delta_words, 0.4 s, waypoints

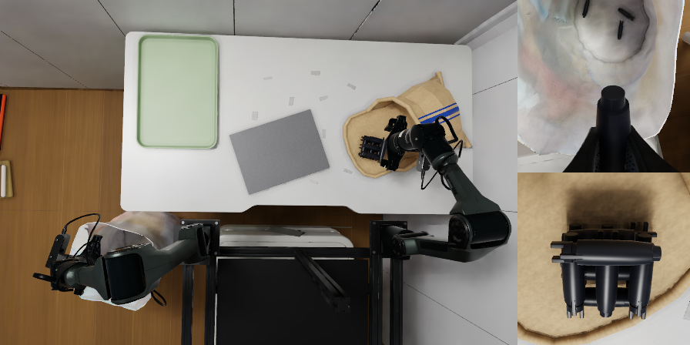R 461 1016 121, -1 100 1, -22 1 -98, 99. L -425 1031 -228, -9 99 -10, 27 12 96, 12. Camera 1116, 6 100 4, 100 -6 0

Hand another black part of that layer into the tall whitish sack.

R right 10 down 13 near 3 tipnear 1 ccw 1 tipright 1 open 1 L left 4 down 3 near 16 ccw 1 close 12
